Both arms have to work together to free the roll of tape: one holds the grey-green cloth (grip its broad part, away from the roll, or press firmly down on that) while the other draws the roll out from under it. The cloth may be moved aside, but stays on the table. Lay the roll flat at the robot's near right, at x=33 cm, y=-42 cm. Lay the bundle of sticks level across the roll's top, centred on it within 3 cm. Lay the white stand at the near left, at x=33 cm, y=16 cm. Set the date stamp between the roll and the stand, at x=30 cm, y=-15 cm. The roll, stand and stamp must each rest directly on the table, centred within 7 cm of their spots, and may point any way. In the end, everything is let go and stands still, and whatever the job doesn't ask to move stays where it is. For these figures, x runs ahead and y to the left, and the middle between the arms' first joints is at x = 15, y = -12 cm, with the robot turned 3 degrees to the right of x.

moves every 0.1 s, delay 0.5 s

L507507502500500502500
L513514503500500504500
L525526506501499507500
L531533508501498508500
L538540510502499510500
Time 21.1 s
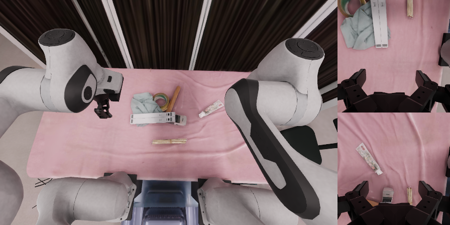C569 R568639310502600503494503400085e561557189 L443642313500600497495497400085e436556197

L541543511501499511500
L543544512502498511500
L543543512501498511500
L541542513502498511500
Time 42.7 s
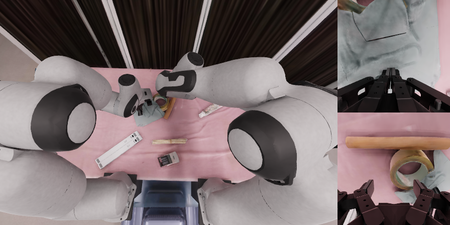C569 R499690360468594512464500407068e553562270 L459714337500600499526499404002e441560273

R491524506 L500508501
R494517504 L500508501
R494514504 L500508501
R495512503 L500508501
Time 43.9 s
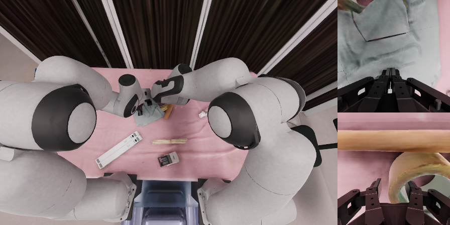C569 R492711363468594512464500407037e549575283 L459714337500600499526499404002e441560274

R505499521500500500481 L500508501
R509499530 L500508501
R509498530 L500508501
R507496528 L500508501
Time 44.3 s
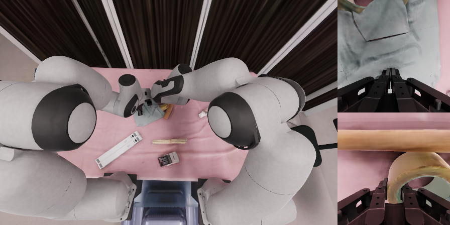C569 R493711363468594512464500407019e549575284 L459714337500600499526499404002e441560274

R507494527 L500508501
R505481519 L500508501
R503469511 L500508501
R500466502 L500508501
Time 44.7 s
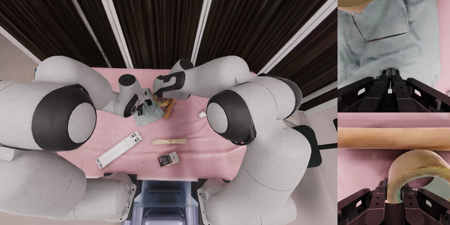C569 R496711373468594512464500407019e550578286 L459714337500600499526499404002e441560274

R500472499 L500508501
R502490498 L500508501
R501498499 L500508501
L500508501
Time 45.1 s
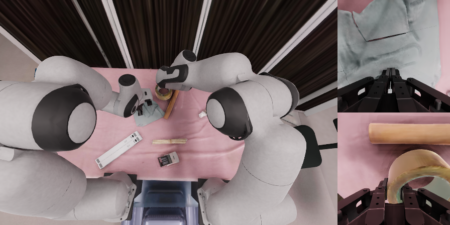C569 R498705381468594512464500407019e551578287 L459714337500600499526499404002e441560274

L500508501
L500508501
L500508501
L500508500
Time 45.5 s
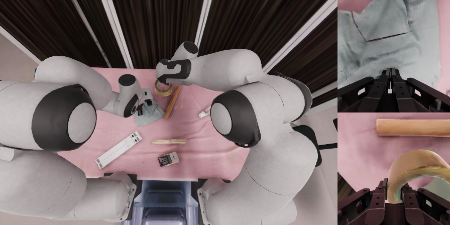C569 R498698381468594512464500407019e551574283 L459714337500600499526499404002e441560274

L500508500
R505500493 L500508500
R511500486500498500490 L500508500
R521500473500495501490 L500508500
R527499467500494501490 L500508500
R534499457500492501490 L500508500
R537499452501491501490 L500508500
R538499448501491501490 L500508500
R540499450501491500490 L500508500
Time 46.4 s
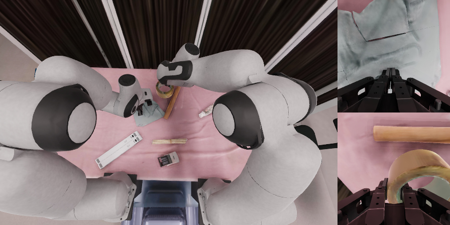C569 R501698376468594511467500405019e554571281 L459714337500600499526499404002e441560274

R537499450500491500490 L500508500
R537498450500491501490 L500508500
R538498449500491501490 L500497500
R539499450500491501490 L500487501500501500499
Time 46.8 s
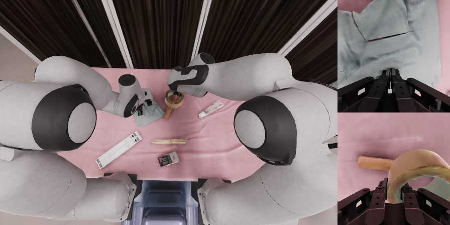C569 R517698357467594507479500402019e560563271 L459714337500600499526499404002e441560274

R538499450500491501490 L497468500500503500499
R538499451500491501490 L495453500500503500499
R539499450501491500490 L485446498500503500540
R539499450500491500490 L479447499499504500540
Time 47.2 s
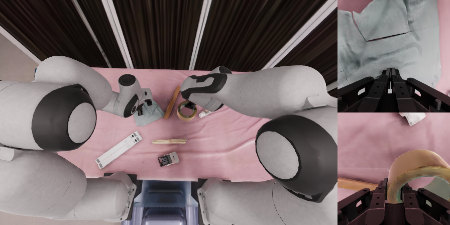C569 R531698340466594503491500400019e563556260 L459714337500600499526499404002e441559272

R538499450500491501490 L470452499499504500540
R539499451500491501490 L468454499499504499540
R539500452500491500490 L471461500500503499540
R538501451500491500490 L475467500500503500540
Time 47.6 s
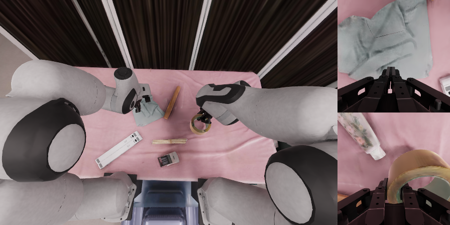C569 R547698319466594498505500400019e562551246 L458700337500600500523500403004e441554261

R526514467500493500490 L484478500500502500540
R516527481500496501490 L488485500499501500533
R504531495 L494494500499501500523
R502525500 L498498501499500501513
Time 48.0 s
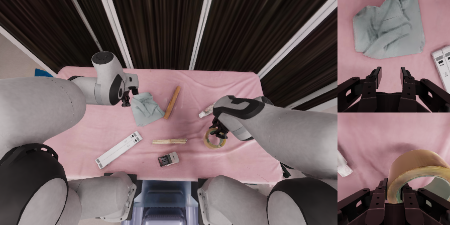C569 R565698297467594493519500402019e560549234 L444678337501600500517500401043e441549241

R500513503
R499509501
R499507500
R500505501 L498501501
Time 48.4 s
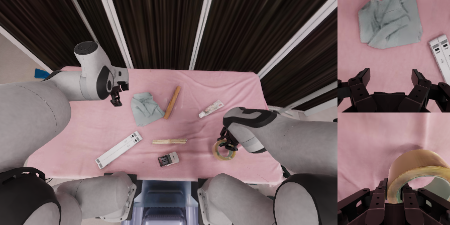C569 R573705286467594490526499403019e562549234 L440671337501600500515500401076e441548235

R500503501
hold
hold
hold
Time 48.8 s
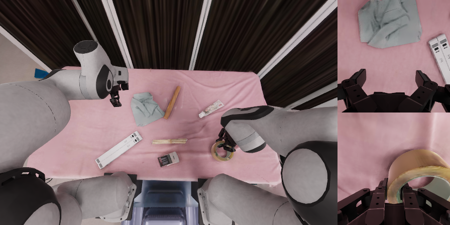C569 R573710287467594490526499403019e568550243 L440670337500600499515499401085e441548235

hold
hold
hold
R500500500500500500526
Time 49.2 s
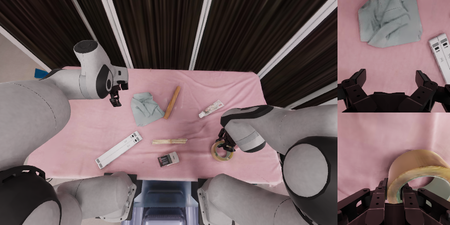C569 R573711287467594491526500403019e569551245 L439671337500600499515499401085e441548235

R500499500500500500526
R500499500500500500526
R500499500500500500518
R503489501500500500509
R507478502
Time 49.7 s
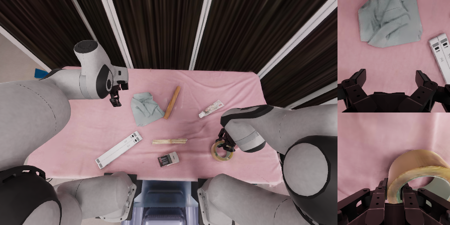C569 R573711287466594491526500403019e569551245 L439671337500600499515499401085e441548235

R508461502500501500514
R507453501500501500515
R477467501499503501511
R449486501498505502500
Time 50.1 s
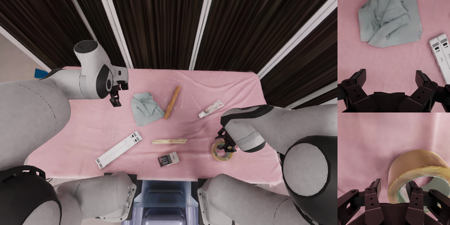C569 R573711287466594491526500403045e567550241 L439671337500600499515499401085e441548235

R432503500499506502500
R437501502500506501500
R440498503501506502500
R437499502500506502500
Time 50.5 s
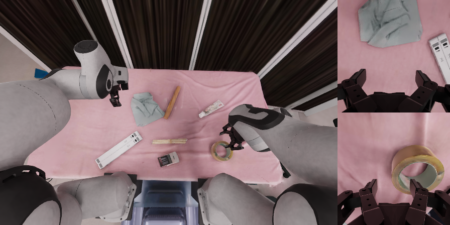C569 R575696289466594493524501403058e559548227 L439671337500600499515499401085e441548235

R439501502500506501500
R441501502500506501500
R450500503500505502500
R458501503500505502500
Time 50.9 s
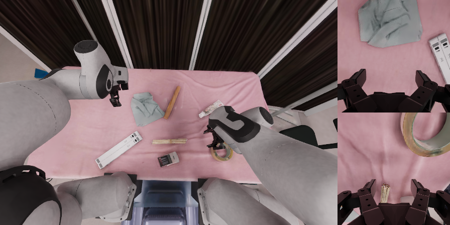C569 R546694290461592494516500401060e553549217 L439671337500600499515499401085e441548235

R475501502500504501500
R483501501
R493501501
R498501501
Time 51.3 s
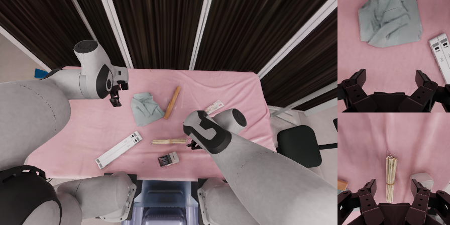C569 R521694290458591497508500400060e552549216 L439671337500600499515499401085e441548235

hold
hold
hold
hold
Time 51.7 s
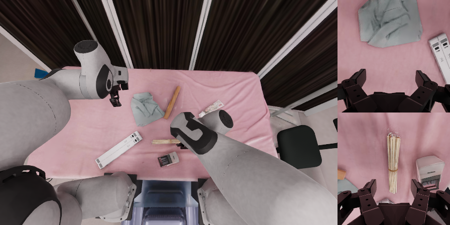C569 R513694291457590498505500400060e552549219 L439671337500600499515499401085e441548235

R495511500499500500495
R489522500499500500495
R482534500
R479537502501501500500
R483530502
R489522502
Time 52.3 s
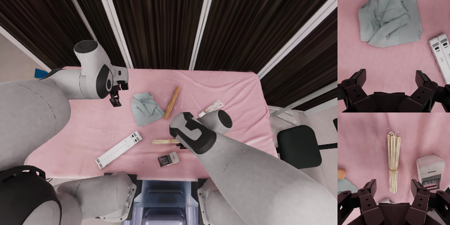C569 R513694291458591498505500400058e551549222 L439671337500600499515499401085e441548235

R493513502
R493512500
R496508500500500500460
R499504502500500500460
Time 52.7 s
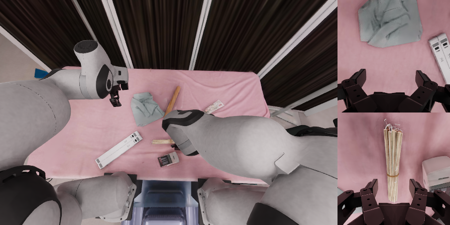C569 R506707290458591498504499400055e550552244 L439671337500600499515499401085e441548235

R501499502501500500460
R500499500500500500460
R499499500500500500467
R499499500500499500476
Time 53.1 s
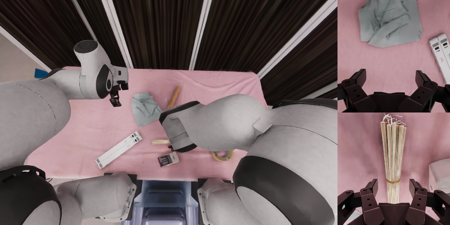C569 R503714290457590498504499400051e549556256 L439671337500600499515499401085e441548235

R500488500500500500477
R500477500500500500477
R504463498500500500477
R507459495
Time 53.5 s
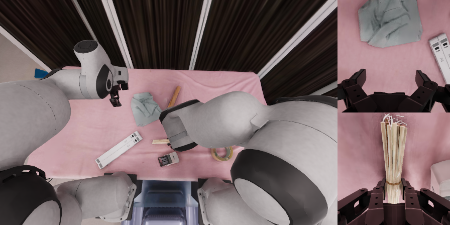C569 R503714290457590498503500400023e549556256 L439671337500600499515499401085e441548235

R511467496
R511477497
R507492498
R503498500
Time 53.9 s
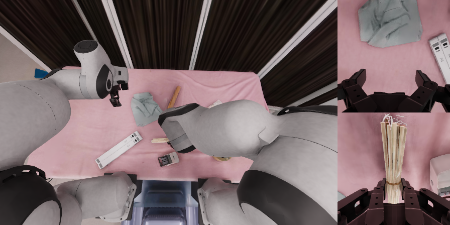C569 R503708291457590499503500400023e549553248 L439671337500600499515499401085e441548235

hold
hold
hold
hold
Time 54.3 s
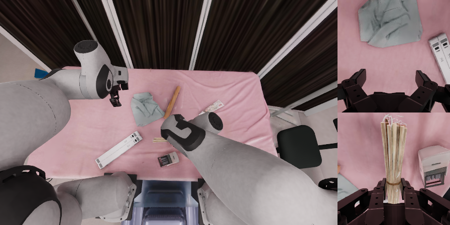C569 R507695290458591499503500400023e550549224 L439671337500600499515499401085e441548235

hold
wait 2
R511500498500497500490
R522500496500495500490
R540498492500492500490
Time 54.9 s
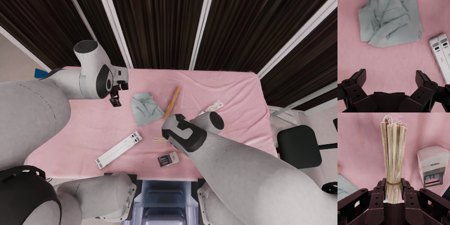C569 R507696290458591498503500400023e551549223 L439671337500600499515499401085e441548235

R550496489500490500490
R560496486500488500490
R564496486500487501490
R566496486499487501490
R569496485499485500490e456509503
R577496482499484499490e477504516
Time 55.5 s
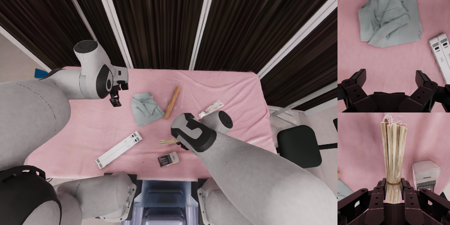C569 R518696288458591495513500401023e551549220 L439671337500600499515499401085e441548235

R575496482499485500490
R562497487500487501490
R552498490500488501490
R531508494499493500490
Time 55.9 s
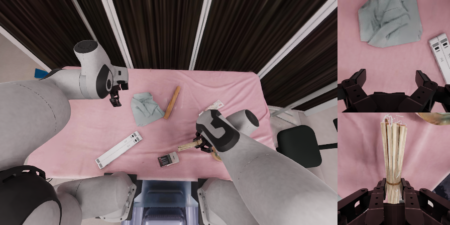C569 R542695283460591488530500405023e547551214 L439671337500600499515499401085e441548235

R513517498
R499519500
R500513500
R501506500
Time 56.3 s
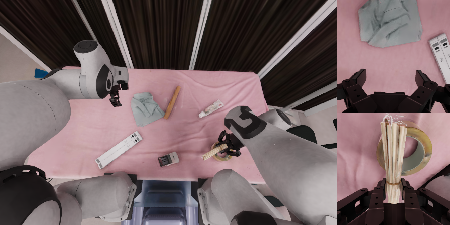C569 R573693276463591479551501414023e546550224 L439671337500600499515499401085e441548235

R500505500
R499503499
hold
hold
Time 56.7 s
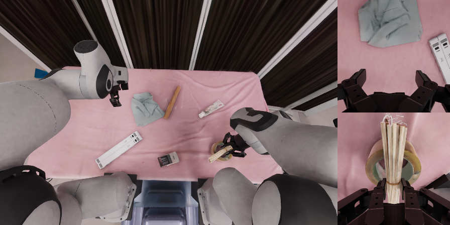C569 R576699276464590477553500415023e554549231 L439671337500600499515499401085e441548235

hold
R500499500500500500531
R500499500500500500531
R500499500500500500531
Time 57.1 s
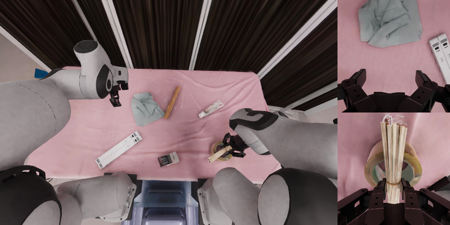C569 R576701276464590477553500415023e556549233 L439671337500600499515499401085e441548235

R500500500500500500523
R503491502500500500514
R507482504500500500506
R511468511501501499530
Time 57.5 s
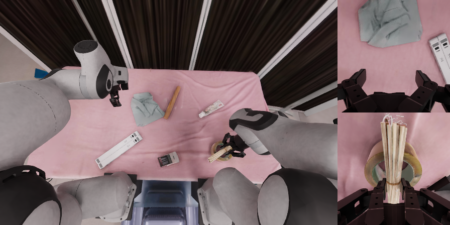C569 R576700276464591477553500415032e556549232 L439671337500600499515499401085e441548235

R511462516501503499531
R505460528502510495528
R500462536503516491520
R495469535504515490512
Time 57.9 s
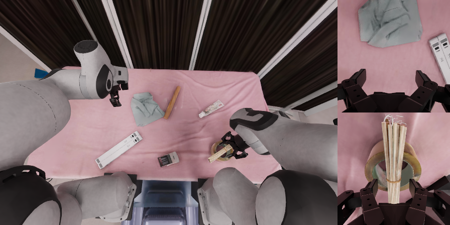C569 R577697277464591478553500415054e552549230 L439671337500600499515499401085e441548235

R494475529503513492500
R497483520502509495500
R499487516502506497500
R498494507501503499500
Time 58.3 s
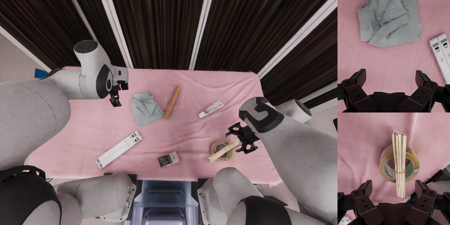C569 R581684285467593484543499410078e543551222 L439671337500600499515499401085e441548235

R499498503
hold
hold
hold
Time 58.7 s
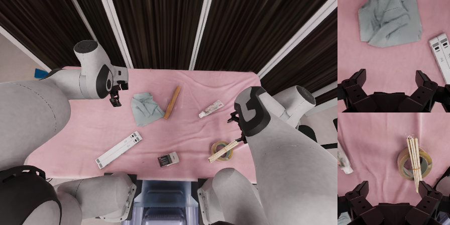C569 R579674297476597493527500404085e534554215 L439671337500600499515499401085e441548235

hold
hold
hold
hold
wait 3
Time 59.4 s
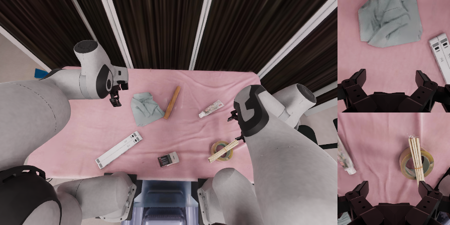C569 R579673297476597494526500403085e533554215 L439671337500600499515499401085e441548235

hold
hold
hold
hold
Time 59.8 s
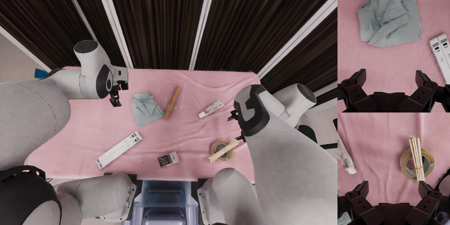C569 R579673297476597494526500403085e533554215 L439671337500600499515499401085e441548235

done
